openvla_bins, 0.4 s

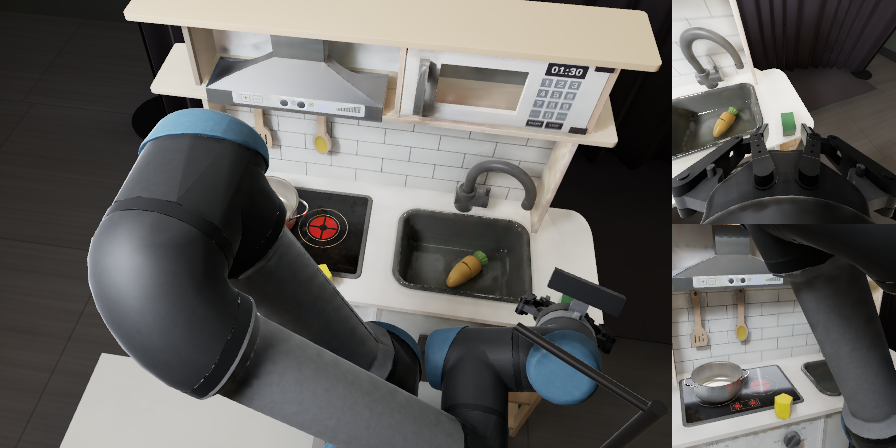R 351 135 896, 36 -8 93, 87 39 -31, 50. Camera 856, 0 -62 -78

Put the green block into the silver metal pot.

128 128 128 128 128 128 150
